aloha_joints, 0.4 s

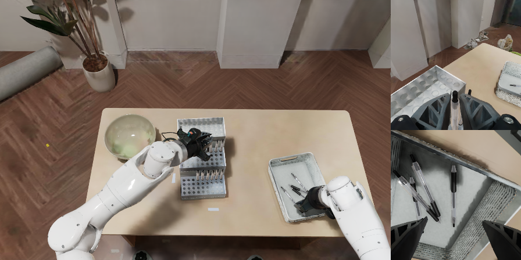R joints -6 -19 -10 -78 -131 -46 -43, 474 -390 98, 23 19 -96, -60 80 1, 69. L joints 19 -55 -21 -85 -75 36 2, 617 -14 293, 62 -62 -49, -70 -71 1, 9. Camera 68 8 1300, 50 2 -87, 6 -100 0
[0.326, -0.967, -0.364, -1.478, -1.308, 0.628, 0.032, 0.11, -0.111, -0.336, -0.174, -1.362, -2.282, -0.801, -0.757, 0.82]

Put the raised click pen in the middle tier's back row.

[0.327, -0.975, -0.354, -1.462, -1.284, 0.618, 0.050, 0.00, -0.057, -0.484, -0.240, -1.247, -2.391, -0.935, -0.862, 0.82]
